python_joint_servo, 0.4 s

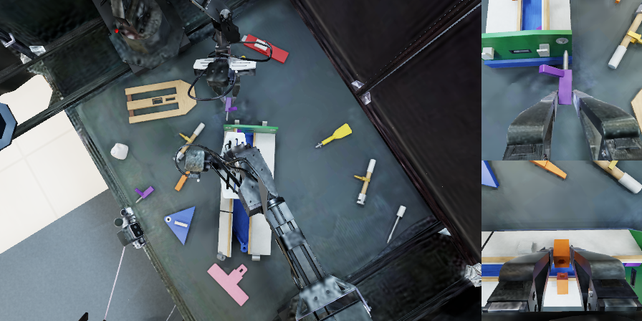R joints -5 23 -3 13 63 -64, -5 9 88, -18 12 -98, 58 82 -1, 18. L joints 42 -5 52 -62 44 123, 92 166 80, -32 -59 -74, -83 56 -8, 13. Camera -4 -55 863, 5 8 -100, 85 -52 0
right.servo_j([-0.088, 0.404, -0.047, 0.219, 1.097, -1.119])
right.gripper.move(0.018)
left.servo_j([0.732, -0.079, 0.911, -1.081, 0.776, 2.149])
left.gripper.move(0.013)

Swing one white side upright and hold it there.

right.servo_j([0.077, 0.575, -0.349, -0.085, 1.398, -0.856])
right.gripper.move(0.000)
left.gripper.move(0.000)
